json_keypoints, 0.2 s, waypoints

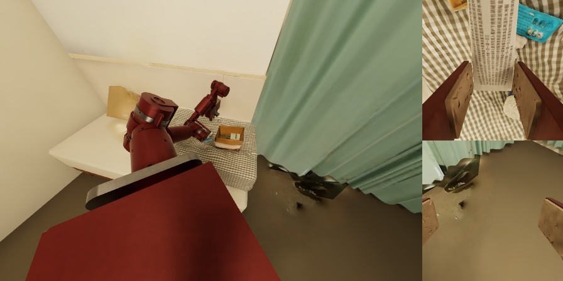R 603 -392 155, 80 3 -60, 3 -100 0, 74. L 404 747 224, 5 17 -98, -85 -52 -13, 28. Base. Head 63 45. Camera 39 67 794, 32 60 -73, 89 -45 2
{"right": {"points": [507.6, -394.6, 227.7, 601.8, -344.6, 155.4, 604.7, -438.5, 155.2]}, "left": {"points": [398.2, 726.3, 341.8, 383.7, 734.1, 220.5, 424.5, 758.9, 226.8]}, "base": [0.0, 0.0, 0.000], "head": [1.100, 0.784]}

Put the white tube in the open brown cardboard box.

{"right": {"points": [507.7, -394.3, 227.6, 602.0, -344.3, 155.4, 604.9, -438.3, 155.2]}, "left": {"points": [406.2, 721.4, 334.7, 404.7, 736.8, 215.3, 421.4, 747.4, 218.1]}, "base": [0.0, 0.0, 0.002]}
